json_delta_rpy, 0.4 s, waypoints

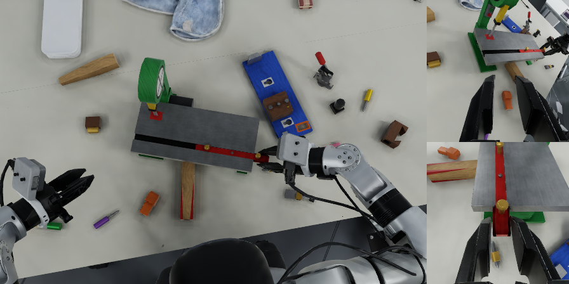R 249 -132 60, 32 80 -52, 93 -38 -1, 18. L 266 202 160, 46 -78 -41, -66 -62 43, 21. Camera 81 8 926, 25 -5 -97, -21 -98 0

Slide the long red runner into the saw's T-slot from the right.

{"right": {"position": {"x": 0.0, "y": 2.0, "z": -0.1}, "rotation": {"roll": 0.5, "pitch": 0.0, "yaw": 0.0}, "grip": 0.44}, "left": {"position": {"x": 0.1, "y": 0.0, "z": 0.2}, "rotation": {"roll": -0.1, "pitch": -0.1, "yaw": 0.0}, "grip": 0.26}}
